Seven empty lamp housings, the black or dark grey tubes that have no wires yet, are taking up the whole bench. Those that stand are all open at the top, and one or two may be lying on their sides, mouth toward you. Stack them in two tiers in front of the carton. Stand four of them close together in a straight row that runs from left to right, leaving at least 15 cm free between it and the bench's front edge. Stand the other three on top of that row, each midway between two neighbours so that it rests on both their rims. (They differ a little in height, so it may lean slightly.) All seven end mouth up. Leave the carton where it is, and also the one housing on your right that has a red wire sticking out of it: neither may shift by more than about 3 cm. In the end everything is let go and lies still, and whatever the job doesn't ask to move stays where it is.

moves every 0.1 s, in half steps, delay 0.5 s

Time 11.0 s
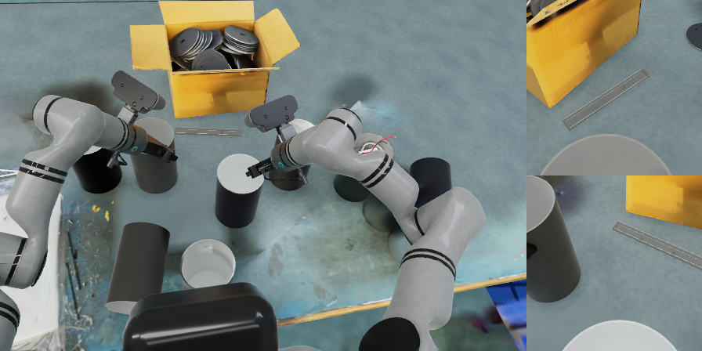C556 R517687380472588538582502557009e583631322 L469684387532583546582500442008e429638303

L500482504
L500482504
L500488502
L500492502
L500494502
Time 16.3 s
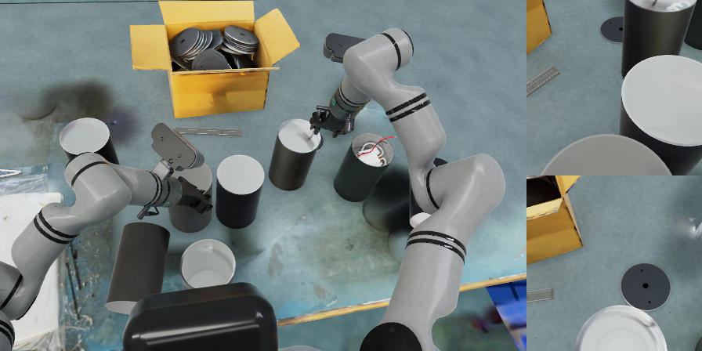C556 R554665393502593536600501491037e579612326 L491687361542580542571500430008e424650296

R499536512 L498502498498502502523
R499554516 L500500498500500500519
R499558518 L504496500
R497556516 L492478492
R497550514 L483462483
R497544512 L475448477
R499540510 L472442472
R497536510500500500496 L475458477508514504505
R500534508 L479476483516524509505
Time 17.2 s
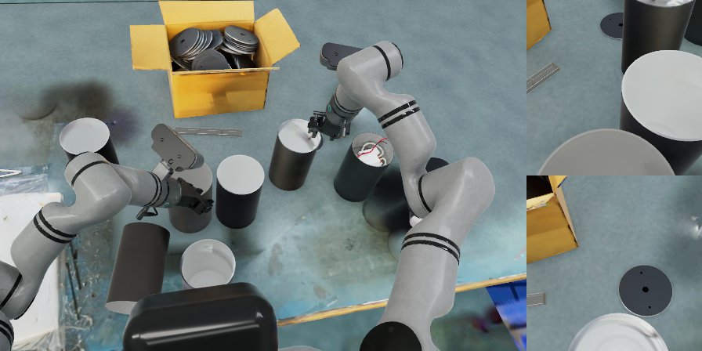C556 R554674398503593536600500491037e578616326 L490687360541581541571500429030e424649296

R498530506498500500484 L481492485518528509506
R500526504498500500485 L483496487520530509500
R496514504500498502471 L483500487522530507500
R494506502500498502478 L483504485524530507500
R498504498500500502489 L479508483524528507500
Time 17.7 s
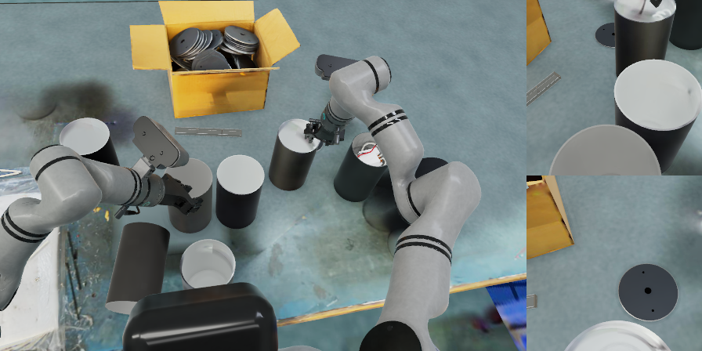C556 R554683401503593536600500491035e576621327 L485677354542580542566505425033e418645296

R498502498500500500495 L477510481524528505500
R498494498500500500495 L473512478526526506500
R498486498500500500495 L471512476526524506500
R498472500 L470512472526524504500
R496458504 L468512470528524502500
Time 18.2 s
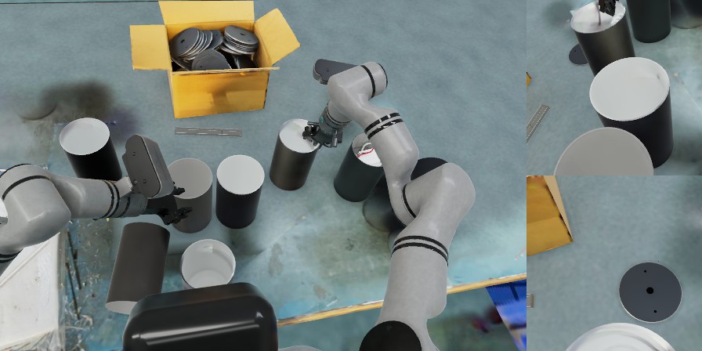C556 R554687402503593536600500491006e575622327 L481676350548575545541526413037e410649289

R496458506 L464510468530520502500
R498464504 L462508464530518502500
R498478504 L460508460532516502500
R496488506 L459506456532514500500
R496494504 L459506450532510500500
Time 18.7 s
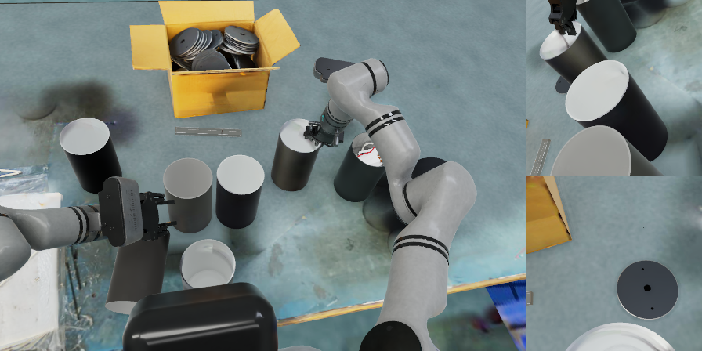C556 R555684401504594535600500491006e575621327 L475679344556567549516550415037e401655272

R496494504 L457506445532508500500
R496496504 L461506440532504500500
R496496504 L464506438532500498500e575506374
R496496504 L468506436530496498500e593502387
R498496502 L472508434526494498500
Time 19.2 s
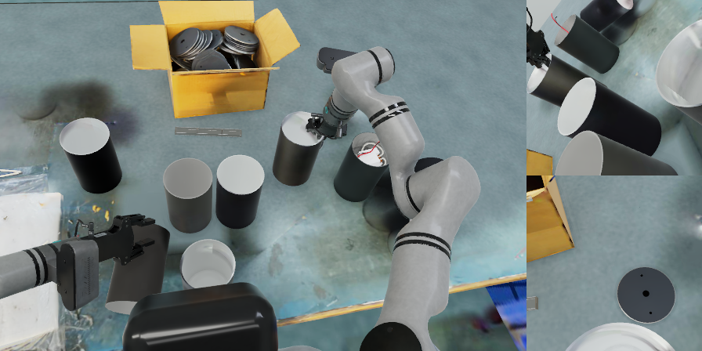C556 R555679401504593535600500491006e574618328 L466680334564552557498575433037e399661244

L476512432526492500500
L478514435528490502500
L482518435528488504500
L484522437526486504500
L490514463514490499500
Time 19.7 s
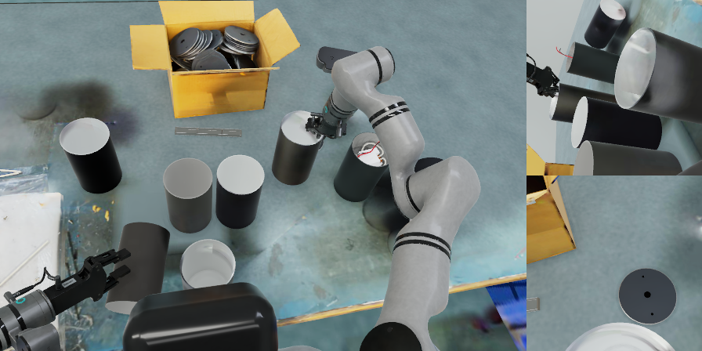C556 R555679402503593536600500491006e574618328 L457682319566535567492592461037e414662213

L492516471510490499500
L494520470516490505500
L494524466514488503500
L497510482510492501500e507486488
L497510488506494500500e495486488
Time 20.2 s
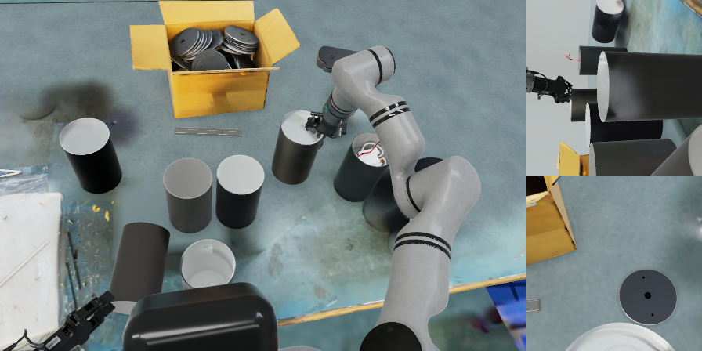C556 R555679402503593536600500491006e574618328 L453687303559520578489598484037e437659199

L495516486506494502500
L497516484506494502500
L501508490506496500500
L498506492504496500500e492492494
L498506494504496502500e488490491
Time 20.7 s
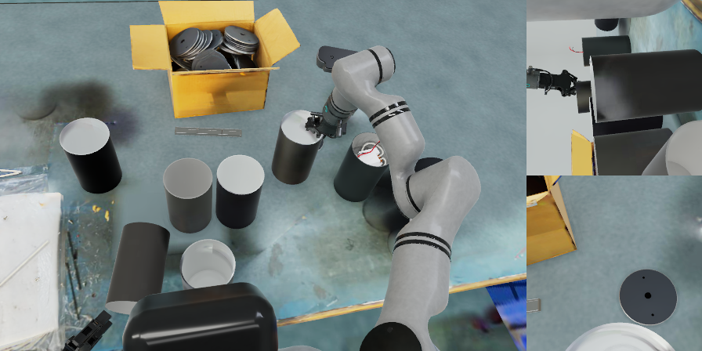C556 R554679402503593536600500491006e574618328 L452691296553512584486599494037e445657198

L496510492
L496510492502498500500
L498508492504498502500
L498502498
Le492494496
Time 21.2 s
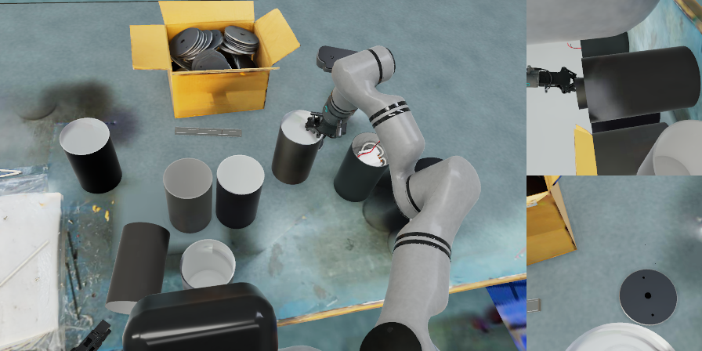C556 R554679402503593536600500491006e574618328 L452694294550509586484599498037e445656197

Le490494493
hold
hold
hold
hold
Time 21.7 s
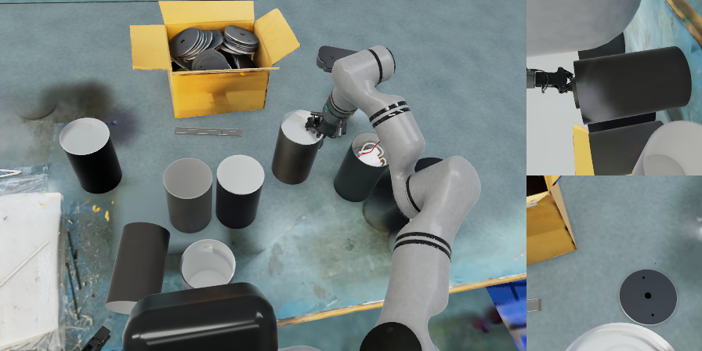C556 R554679402503593536600500491006e574618328 L451696292548509587482598500037e445656197

R493500480 L509502519
R488500459 L520502537
R489504441 L531498552
R494506436 L533500556
R490508433500500500495 L531502556
R492510433 L529502552e485512509
R496514438 L525500546502500500495e478508505
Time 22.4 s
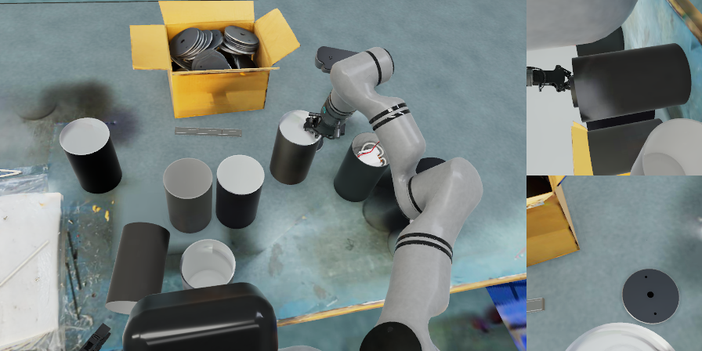C556 R553678400502593537600501491006e576619327 L452697294548509587482598499037e444656197

R497516440 L520500537502500500495
R501524456 L514500529500500500484
R502530470 L515500523500500500486
R503530484 L507498512502500500472e480500499
R500528492 L504498504502500500479e472496494
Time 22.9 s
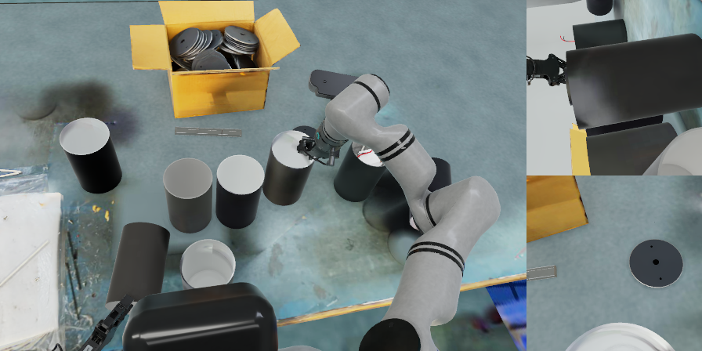C556 R549679384502593537600502491006e584623323 L460697307548509587483598500036e445660200

R502522498 L500502498498500500490
R500518498 L500498500500500500494
R502512498 L500498500500500500494
R502508496 L500498500500500500494e482496495
R502504498 L500486500e479490491
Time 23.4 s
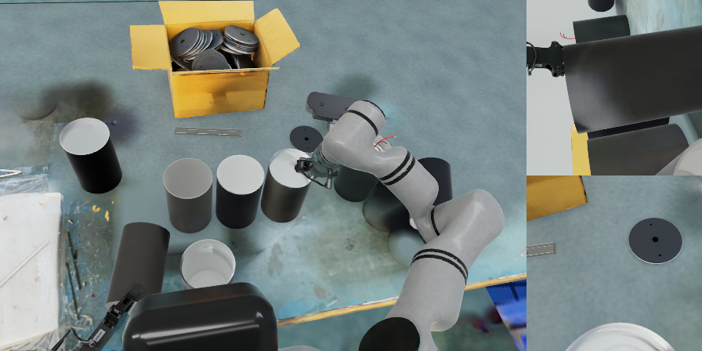C556 R548684376502593537600501491006e587628320 L463697313548508588483598501009e443661202

R502504498 L500476500
R502504498 L502464500
R502504498 L504460500
R502504498 L504464498
L504472498
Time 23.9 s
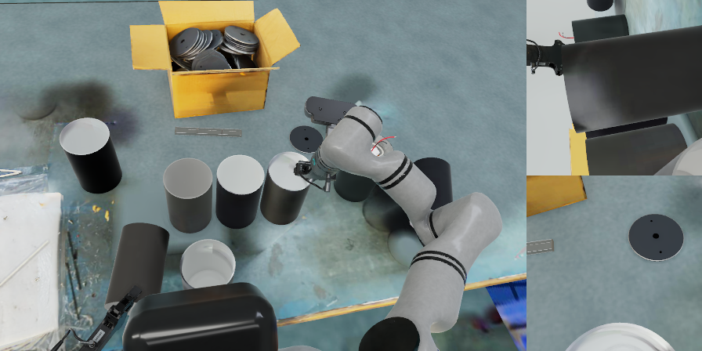C556 R548686376502593537600501491006e587629320 L462697313547509588482598500007e440660200

L504480500
L502482500
L502482500
L504482500
L504484500
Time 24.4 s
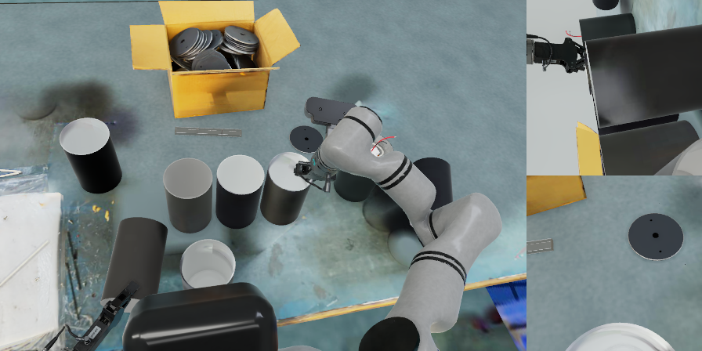C556 R548686376502593537600501491006e587629320 L462691313547509588482598499007e438657197

L504482500
L504482500
L504486500
L504492500
L504492500
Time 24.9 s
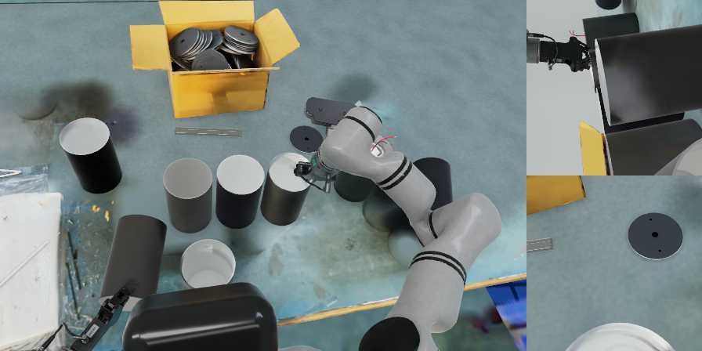C556 R548686376502593537600501491006e587630320 L462688313547509588482598499007e437655196

L504492500
L504492500
L504494500
L502494500
L502496500
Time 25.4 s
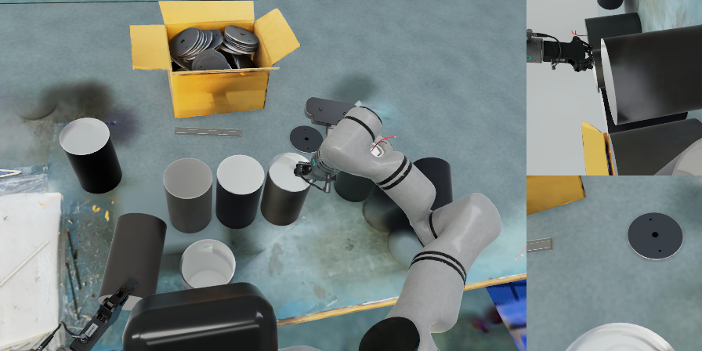C556 R548686376502593537600501491006e587630320 L462686313547509588482598499007e437654196

hold
hold
hold
R500500500500500502526 L489492511490508495494
R500500500500500502526 L481484523480514491494
R498500500500500502521 L474478535474516494494
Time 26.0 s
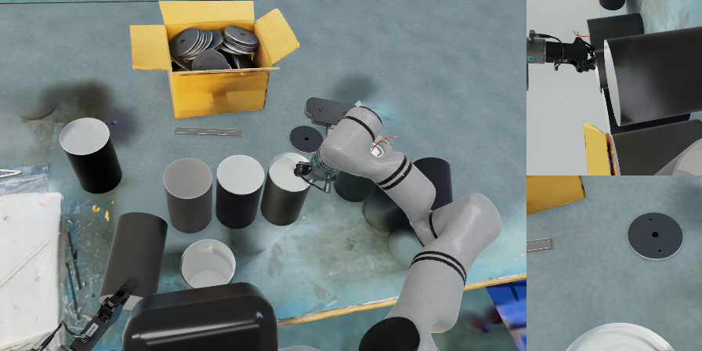C556 R548686376502593537600501491006e587630320 L463685313547509588482598500007e435654196

R500500498500500500505 L476480537468518494494
R501480490 L476480541468516498494
R501460484 L475480545468514500494
R497442480502498500500 L477480547468510502494
R493438476502494500500 L479480549466506504494
R487454475502478500505 L483480551466500504494
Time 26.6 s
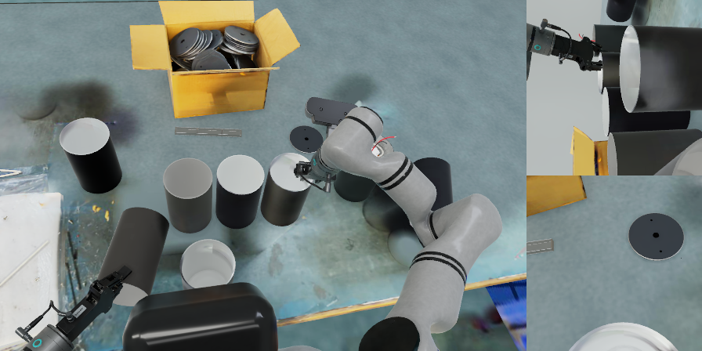C556 R548686376502593537600502491030e587629319 L459682318556518581492598484007e416651201

R481472475504466500505 L483478553468498506494e453380619
R476488469502462502506 L485478555470494506494e479384613
R470494466502462502500e525492481 L485480559471492508494
R464496464504462502500e521494485 L488478561472488506494
R464496462504462502500 L490476564474484504494
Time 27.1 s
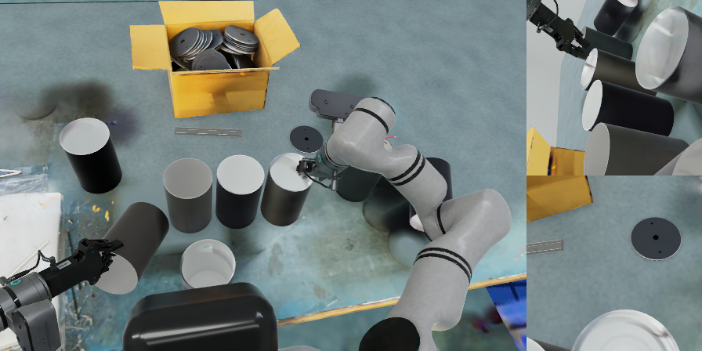C556 R547676371500593537600502495031e588625320 L455677328563540567496588452007e383629227

R462496462502462502500 L497478560476482503494
R460494460502462502500 L496480562476482503494
R458490458504462502500 L498482562478480503494
R458490458504462502500 L501486560478478501494
R459490456502462502500 L503490556478480501494
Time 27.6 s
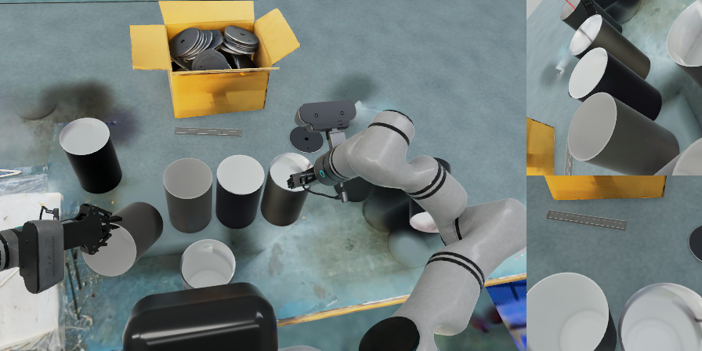C556 R539673362486591538595503530037e593624317 L452675339557561555502566425007e379602254

R457490453502462502500 L501494556478476499494
R453490453502460502500 L501498554478474497494
R449490453504460504500 L499500552478474497494e527518552
R449490451504460504500 L497504550480472495494e523524547
R449490449502460502500 L493510546480474495494
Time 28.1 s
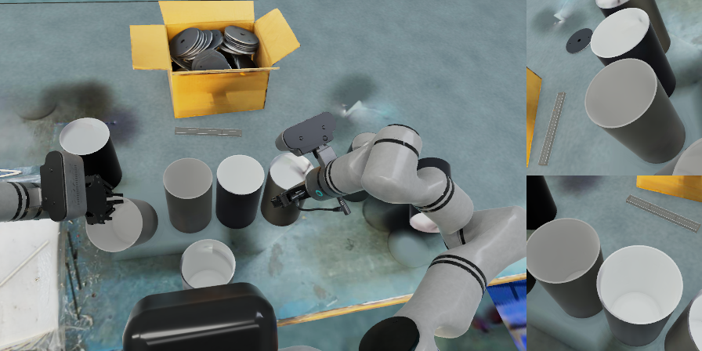C556 R529670352472590533579502561037e594625315 L451675351547575547519543412007e388590271

R449488451502460502500 L490512541480472495494
R451490453502462502500 L494508540482470493494
R468496468502476502500 L499504524490482495494
R473496474502482502500 L497506524490482495494e513526523
R474496472502480500500 L490512527484472493494e516532527
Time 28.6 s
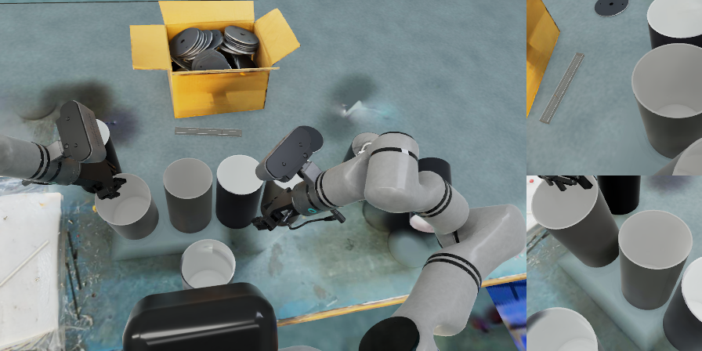C556 R518668340461589523553501585037e592625317 L449677362538583540542522412007e395591284

R481496479500486500500 L491510523490480495494
R492498492500494502500 L495512518494490498494
L497510522496490498494
L495512522496488498494
L499510516498492498494
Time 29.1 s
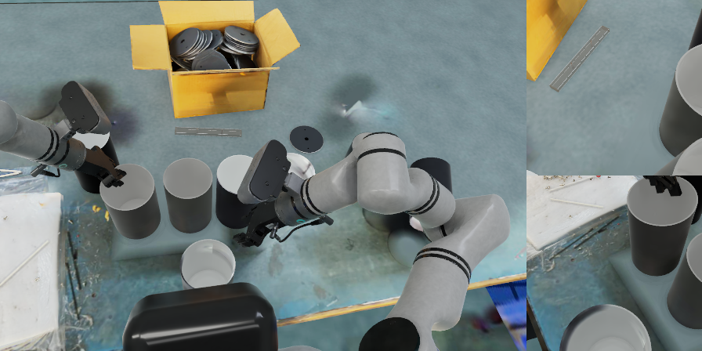C556 R509666332455588514531500595037e587625320 L447680368535587534561507421007e401595291

L499506514
L499506512
L495506512e496518502
L495506512e496518502
L495508510
